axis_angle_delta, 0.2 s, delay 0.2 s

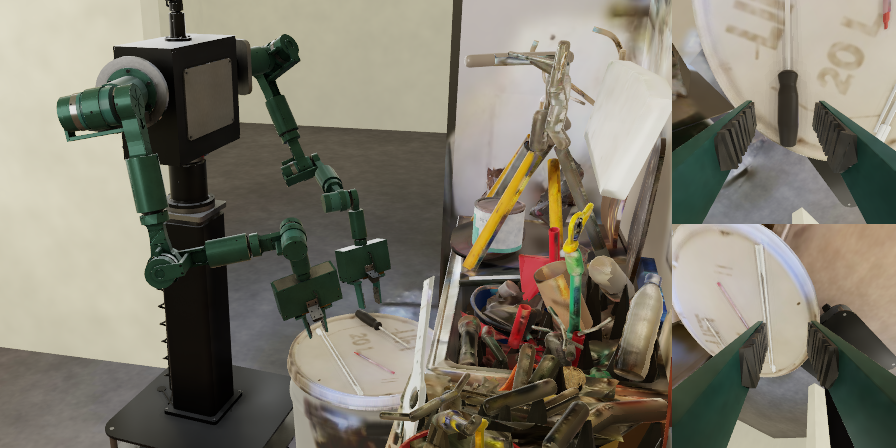R 391 -182 -55, 8 28 -96, -76 -61 -24, 34. L 423 146 -125, 21 -12 -97, -58 -81 -2, 49. Camera 984 -1681 803, -32 88 -34, 94 34 0

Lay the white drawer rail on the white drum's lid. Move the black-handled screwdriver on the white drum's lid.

right rotation: 0.23 -0.80 0.55 0.1
left position: -0.8 4.7 5.6; rotation: 0.35 0.72 0.60 0.7; gripper: 4.9
